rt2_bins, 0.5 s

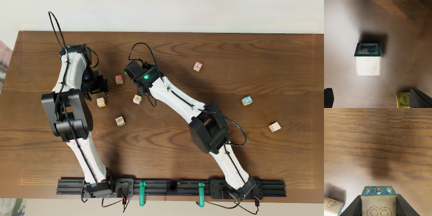R 410 86 71, 38 -3 -92, -1 -100 2, 30. L 367 314 75, -22 -6 -97, 26 -97 0, 70. Camera 27 37 896, 33 1 -94, 1 -100 0

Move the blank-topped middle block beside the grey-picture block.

0 146 137 107 126 131 130 255 128 128 128 128 128 128 60
